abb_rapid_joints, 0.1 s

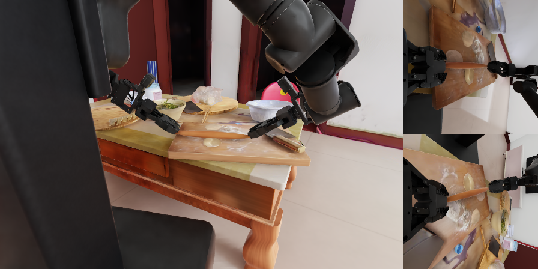R joints -2 -48 9 -46 -19 -42 84, 298 -393 58, 15 81 -57, 98 -18 1, 0. L joints -18 36 -63 -107 13 23 -27, 274 -98 59, 7 -82 -56, -100 -9 -1, 0. Camera -467 -354 363, 90 18 -39, 20 -98 0
T_ROB_R: MoveAbsJ [-1.8,-47.8,8.9,-46.4,-19.4,-41.6,83.6], vmax, fine, tool0;
T_ROB_R: g_MoveTo 0.0;
T_ROB_L: MoveAbsJ [-17.9,35.9,-62.7,-107.4,12.9,22.7,-27.1], vmax, fine, tool0;
T_ROB_L: g_MoveTo 0.0;

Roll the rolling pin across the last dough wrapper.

T_ROB_R: MoveAbsJ [-1.7,-47.8,9.0,-46.2,-19.2,-41.8,83.6], vmax, fine, tool0;
T_ROB_L: MoveAbsJ [-17.8,35.9,-62.7,-107.6,12.8,23.3,-27.1], vmax, fine, tool0;
